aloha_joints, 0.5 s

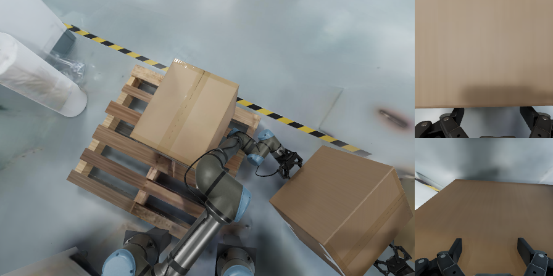R joints -175 -173 -39 -107 139 21, 127 -875 127, 69 57 -45, -69 71 -17, 88. L joints -123 -179 -51 -52 27 104, 426 -520 49, -58 -69 -42, -77 64 -1, 87. Camera 302 -106 1326, 21 8 -97, 12 -99 -6
[-2.148, -3.118, -0.893, -0.907, 0.474, 1.812, 1.00, -3.054, -3.022, -0.686, -1.874, 2.426, 0.374, 1.00]

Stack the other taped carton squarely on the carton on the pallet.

[-2.148, -3.118, -0.893, -0.907, 0.474, 1.812, 1.00, -3.047, -3.031, -0.671, -1.889, 2.419, 0.379, 1.00]
